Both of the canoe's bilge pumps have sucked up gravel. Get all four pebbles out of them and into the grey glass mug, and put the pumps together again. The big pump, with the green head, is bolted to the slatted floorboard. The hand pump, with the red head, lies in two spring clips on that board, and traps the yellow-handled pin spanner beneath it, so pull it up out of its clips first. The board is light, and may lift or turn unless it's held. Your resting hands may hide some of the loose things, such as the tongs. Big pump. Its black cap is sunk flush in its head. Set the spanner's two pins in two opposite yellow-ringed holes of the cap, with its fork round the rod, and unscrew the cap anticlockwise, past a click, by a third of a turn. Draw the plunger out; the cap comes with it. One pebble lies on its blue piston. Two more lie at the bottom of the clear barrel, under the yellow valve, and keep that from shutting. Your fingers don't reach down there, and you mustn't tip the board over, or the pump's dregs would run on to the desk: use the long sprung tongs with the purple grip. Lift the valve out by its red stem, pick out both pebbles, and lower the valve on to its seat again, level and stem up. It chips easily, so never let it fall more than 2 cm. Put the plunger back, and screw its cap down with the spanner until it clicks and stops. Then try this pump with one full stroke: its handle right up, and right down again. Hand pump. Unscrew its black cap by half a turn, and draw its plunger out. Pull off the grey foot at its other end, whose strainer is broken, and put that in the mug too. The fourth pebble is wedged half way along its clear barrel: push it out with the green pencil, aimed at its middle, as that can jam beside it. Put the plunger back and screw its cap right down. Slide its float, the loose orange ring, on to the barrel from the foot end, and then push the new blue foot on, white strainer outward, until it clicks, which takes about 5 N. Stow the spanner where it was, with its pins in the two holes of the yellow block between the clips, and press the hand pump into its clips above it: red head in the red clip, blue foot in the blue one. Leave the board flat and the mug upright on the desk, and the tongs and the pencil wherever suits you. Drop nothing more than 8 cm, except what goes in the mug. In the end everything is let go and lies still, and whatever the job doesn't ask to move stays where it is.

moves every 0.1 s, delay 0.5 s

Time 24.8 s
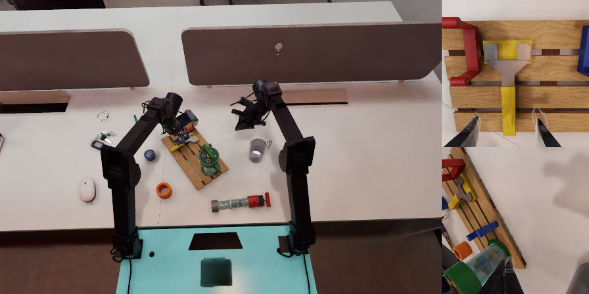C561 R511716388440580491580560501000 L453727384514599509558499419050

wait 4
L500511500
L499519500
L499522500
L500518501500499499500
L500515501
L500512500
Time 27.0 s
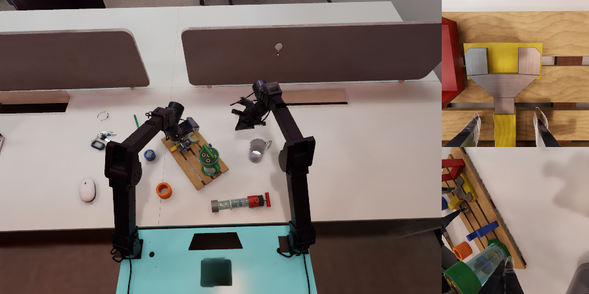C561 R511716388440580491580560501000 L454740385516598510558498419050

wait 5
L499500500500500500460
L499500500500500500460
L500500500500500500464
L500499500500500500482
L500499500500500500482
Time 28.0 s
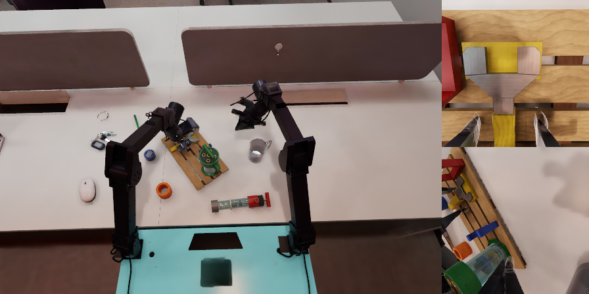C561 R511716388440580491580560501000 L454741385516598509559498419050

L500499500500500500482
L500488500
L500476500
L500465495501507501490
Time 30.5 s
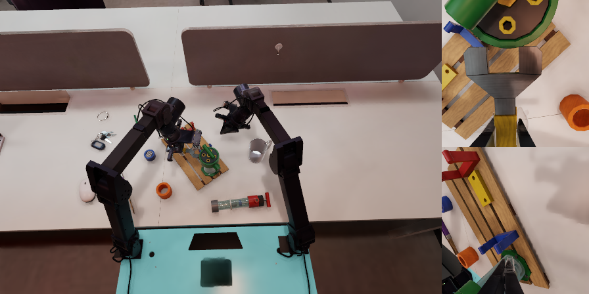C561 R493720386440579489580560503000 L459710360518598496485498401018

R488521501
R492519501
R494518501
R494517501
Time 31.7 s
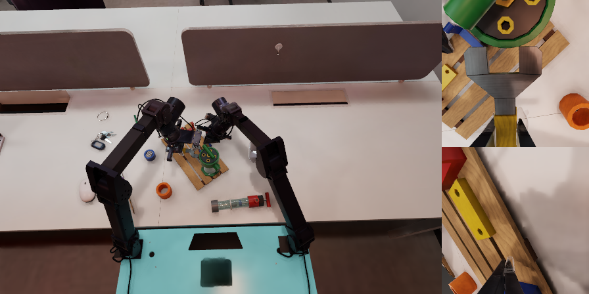C561 R476737383441580488580560501000 L459710360518598495484498401018

R502511501
R502511501
R502511501
R503511501
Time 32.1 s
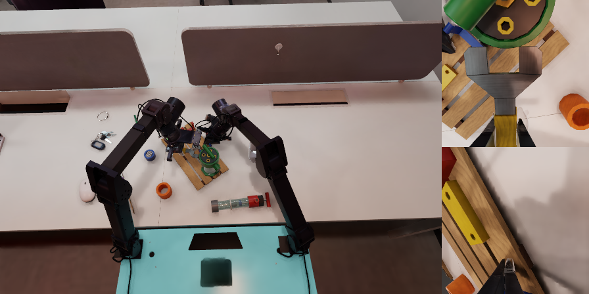C561 R476739383441580488580560500000 L459710360518598495484498401018

R502511501
R502511501
R503511501
R503510501
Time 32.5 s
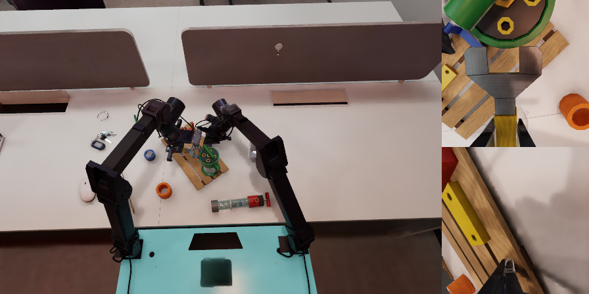C561 R476739384440579488580561500000 L459710360518598495484498401018

R503511501
R502511501
R502511501
R502511501
R503511501 L506501499501500502490
R503510501 L512502497501500504490
R503511501 L516503497501499504490
R502511501 L514504498500499503490
R502511501 L507503500
R503511501 L505503500
R503511501 L505503500
R502511501 L507503500
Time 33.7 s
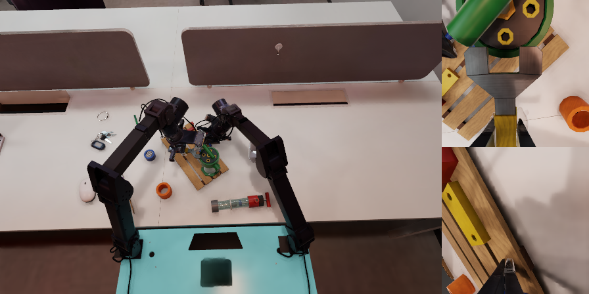C561 R476739384440579488580561500000 L462710359517599496483499401018

R502511501 L505503500
R503511501 L505504500
R502511501 L505505500
R502511501 L504505501
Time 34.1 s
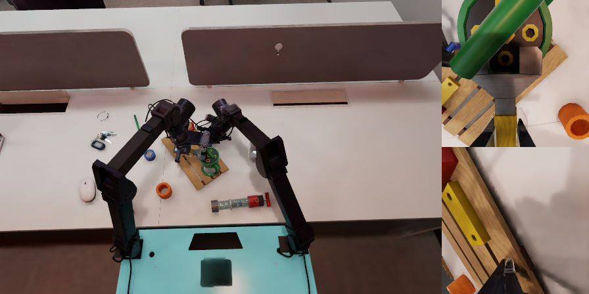C561 R476739384440579488580561500000 L466710359516599496483499401018

R503511501 L502504502
R502510501 L500503503
R502511501 L499502503
R503511501 L499502503
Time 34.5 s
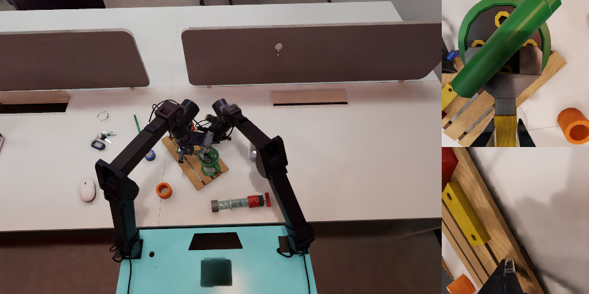C561 R476739384440579488580561500000 L469710358516599496483498401018

R502511501 L499502503
R502511501 L499503503
R503511501 L499503503
R503511501 L500502502
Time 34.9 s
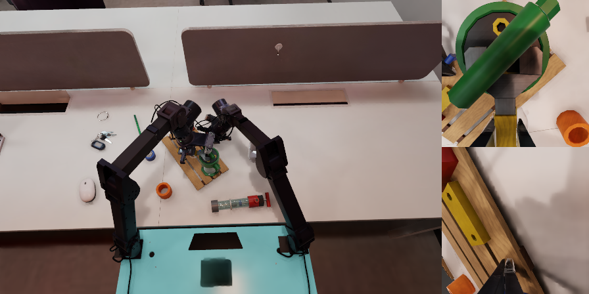C561 R476739384440579488580561500000 L470711358515599496484498401018

R503510501 L500502502
R502511501 L500502502
R503511501 L500502502
R503511501 L500502502
R502511501 L500502502
R502511501
R503511501
R502511501
R502511501
R503511501
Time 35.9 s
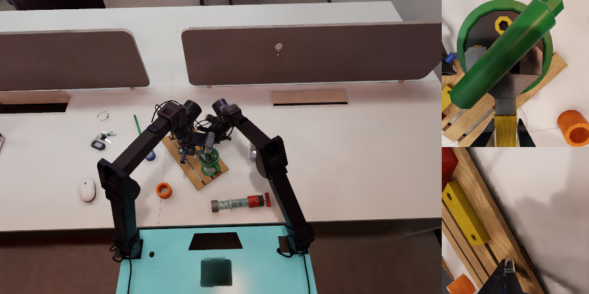C561 R476739384440579488580561500000 L470711358515599496484498401018

R503511501
R502511501
R502510501 L501500499499500497490
R503511501 L501500499499501495490
R503511501 L502501498499501495490
R502511501 L501499499500501497490
R502511501 L501501499
R503511501 L501502498
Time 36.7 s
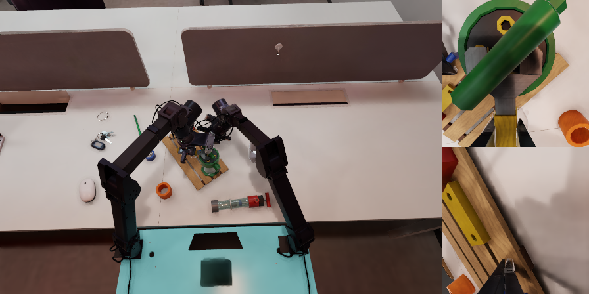C561 R476739384440579488580561500000 L470711359514599497484499401018

R503511501 L501503498
R502511501 L501502499
R502511501
R503511501
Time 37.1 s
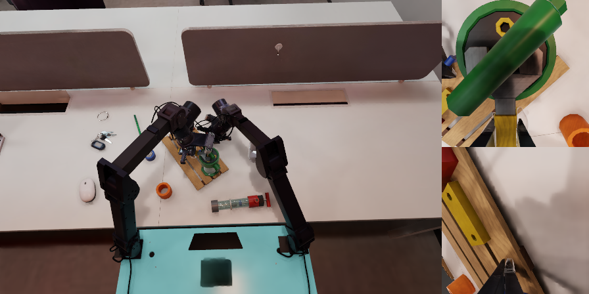C561 R476739384440579488580561500000 L470713358517598496484499401018

R503511501
R502510501
R503511501
R503511501
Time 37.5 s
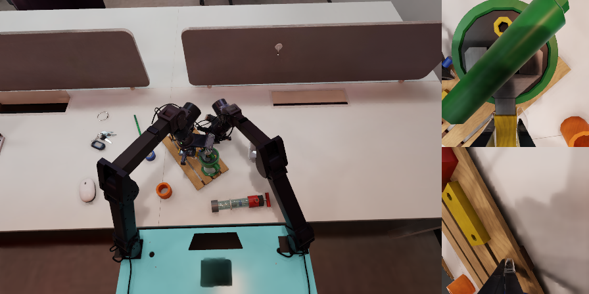C561 R476739384440579488580561500000 L470714358518598496484499401018

R502511501
R502511501
R502511501
R502511501
R503511501
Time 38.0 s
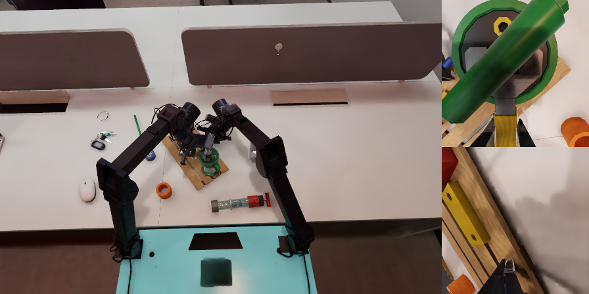C561 R476739384440579488580561500000 L470714358518598496484499401018

R502510501
R502509500
R502509500
R502509500
R502509500
R502509500
R502509500
R502509500
R502509500
R502509500
R502509500 L500500497500496500490
R502509500 L499500495500491501490
R502509500 L499500495500488501490
R502509500 L499500495500487502490
R502509500 L499500492500483502490
R502509500 L500500490499478501490
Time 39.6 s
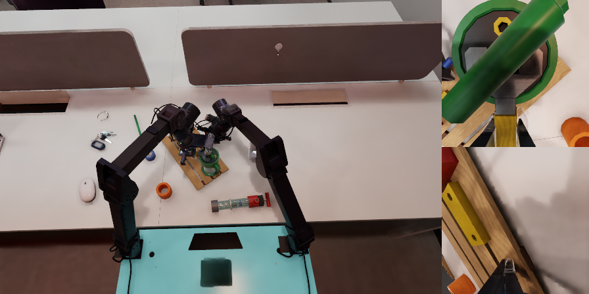C561 R476739384439579488579561500000 L470714358519598496484499401018

R502509500 L501500489499476501490
R502509500 L502500489499476500490
R502509500 L502500489500476500490
R502509500 L503500489500476500490
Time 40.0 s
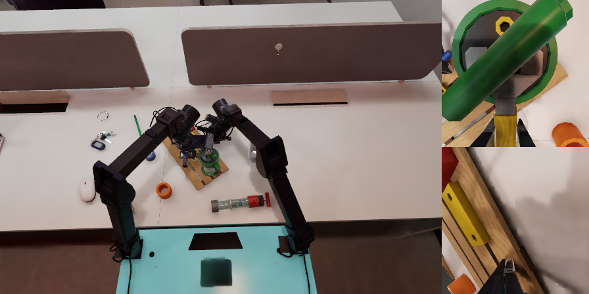C561 R476739384439579488579561500000 L470714356518598499497500400018

R502509500 L504500489499476501490
R502509500 L505500489499476500490
R502509500 L505500490499476500490
R502509500 L506500490499476500490
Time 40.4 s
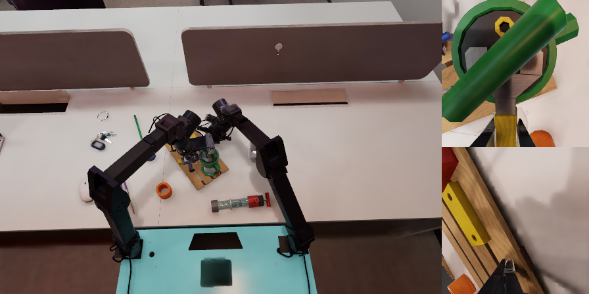C561 R476739384439579488579561500000 L470714352518598504528499404018

R502509500 L507500490499476500490
R502509500 L507500491499476500490
R502509500 L508500492499476500490
R502509500 L509500492500476500490
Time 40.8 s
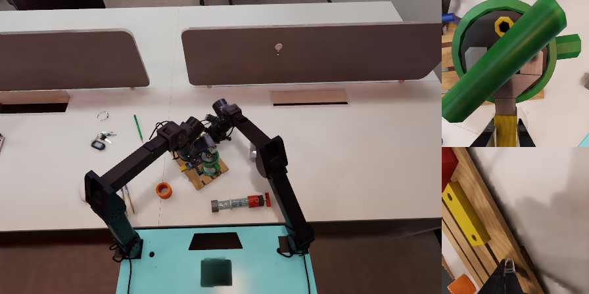C561 R476739384439579488579561500000 L472714348516598508551499414018

R502509500 L510500493500475500490
R502509500 L510500494499475500490
R502509500 L511500495499476499490
R502509500 L510500495499476500490
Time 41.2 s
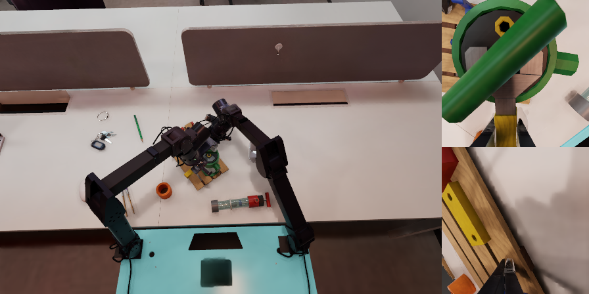C561 R476739384439579488579561500000 L474714345513598512573499432018

R502509500 L511500496500476500490
R502509500 L511500497500476500490
R502509500 L512500498500476500490
R502509500 L512500498499475500490
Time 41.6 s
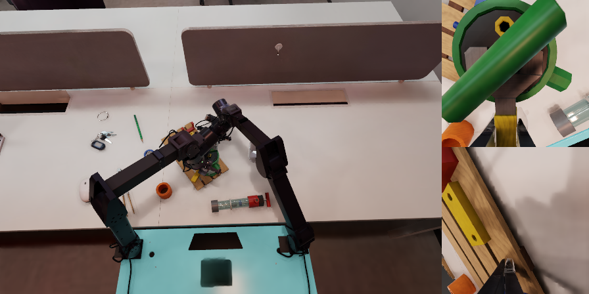C561 R476739384439579488579561500000 L478713343509598515590499456018

R502509500 L512500499500475499490
R502509500 L512500500500476499490
R502509500 L512500501500476500490
R502509500 L512500502500476500490
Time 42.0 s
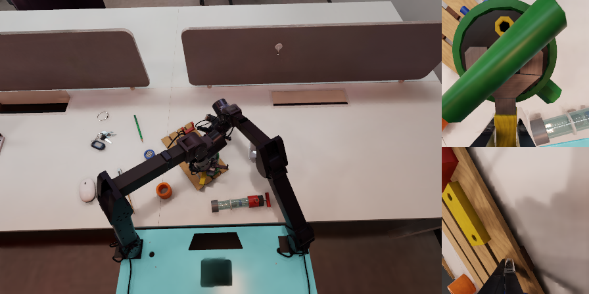C561 R476739384439579488579561500000 L482713341504598517598499482018

R502509500 L512500503500476500490
R502509500 L512500504500476500490
R502509500 L511500504500476500490
R502509500 L511500505501476500490
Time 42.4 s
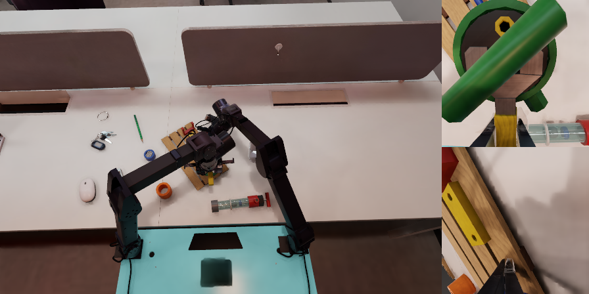C561 R476739384439579488579561500000 L486713341500599517599498511018

R502509500 L507500503501485500490
R502509500 L502500501501494500490
R502509500 L501493501501499499490
R502509500 L501487501502499498490
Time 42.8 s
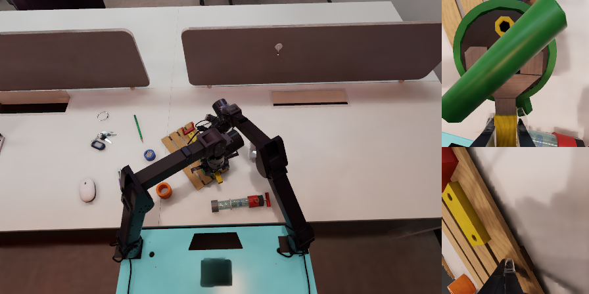C561 R476739384439579488579561500000 L490713342494599515592499539018

R502509500 L505488494502499498490
R502509500 L505493494
R502509500 L504495497
R502509500 L501496502
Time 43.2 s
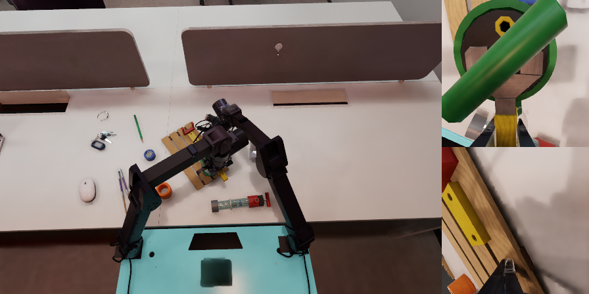C561 R476739384439579488579561500000 L492713343492599515585499553018

R502509500 L500496504
R502509500 L500496504
R502509500 L500496504
R502509500 L500496503
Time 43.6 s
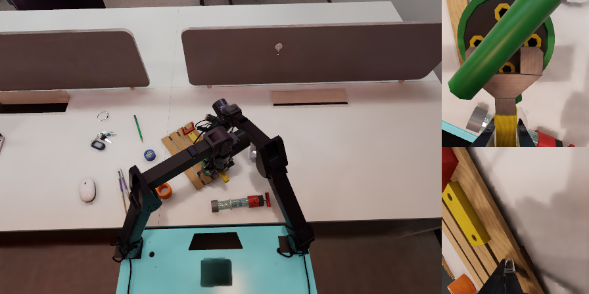C561 R476739384439579488579561500000 L493711341493599514585498552018

R502509500 L500496503
R502509500 L500496504
R502509500 L500496504
R502509500 L500496504
R502509500 L500496504
R502509500 L500496504
R508495501 L500496503
R514482501501500498500 L500497503
R519470501 L500498502
R512472501
R507468497508494502540
R503466491513488502540
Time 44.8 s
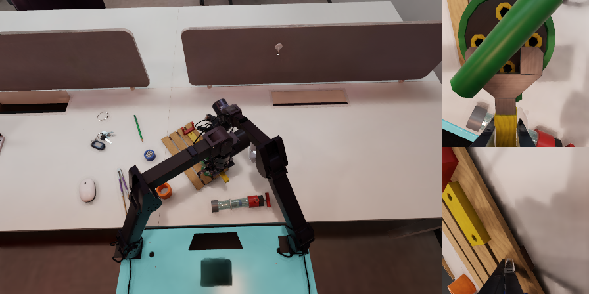C561 R476739384440579488580560500000 L493710341494599515585498553018

R498463489516485503540 L503498493502501500490
R496465489517484504540 L507496485503502499490
R496471489517484503540 L506498475502505499490
R496471490518484503530 L501501471500506500490
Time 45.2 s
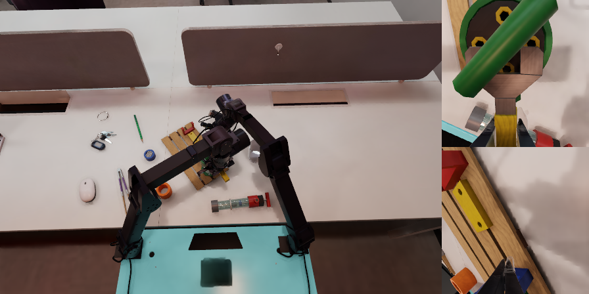C561 R481732384442581489581558502010 L493710341494599516584497553018

R496474491516486504514 L487503473500507501490
R497477492514488504500 L476504476500507500490
R498479492512489503500 L471503479500507499490
R498484495509493502500 L484502488500505499490
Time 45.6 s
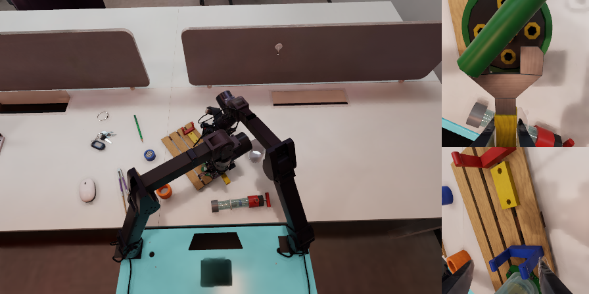C561 R481722380441580493577559525066 L494709337494598518586496551018

R498484494509493502500 L483503488500505499490
R499484493510492502500 L476505486500505500490
R499480491512490503500 L468502482500506500490
R499484494509493503500 L481502489500504500490
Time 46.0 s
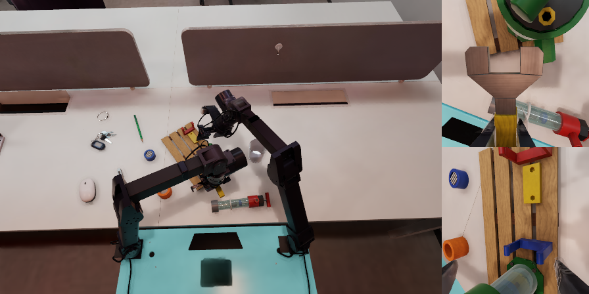C561 R480714377439579497568554549087 L486709326495598518590496544018

R499485494509493502500 L480501496499501500490
R500485491510491502500 L472500499499499500490
R500482488512490502500 L463498498499498500490
R500485493509493503500 L476499497
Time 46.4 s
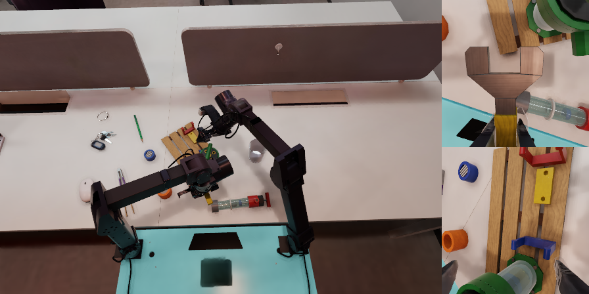C561 R479710374438578499562550561087 L477709320497598519592496539018

R500487493509493502500 L478501504498497501490
R502487489510492502500 L473501511498494501490
R502484486512490502500 L466499514499492501490
R500486492510493503500 L479500507498496501490
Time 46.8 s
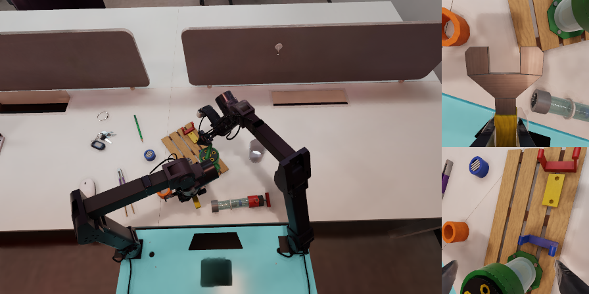C561 R480707371437577501556545570087 L469708318498598519592495539018

R502488492510493502500 L484509512498497501490
R504488489511492502500 L483517519498495501490
R505484487513491502500 L480520526499493501490
R502487492509494502500 L490513516499497500490
